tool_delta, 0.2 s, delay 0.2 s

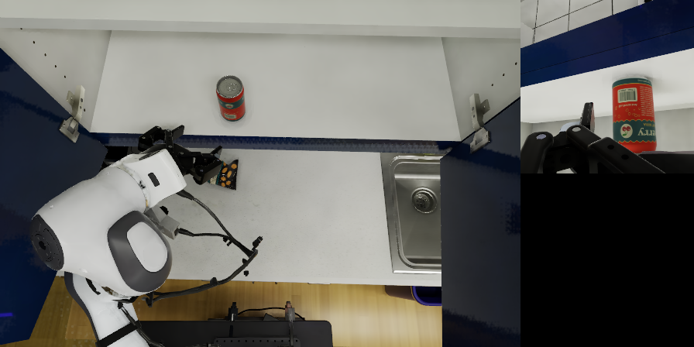R -118 616 292, 41 60 69, -86 1 50, 87. Camera 1327, 0 94 34, 100 0 0

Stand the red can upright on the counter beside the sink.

R474503521500497502500
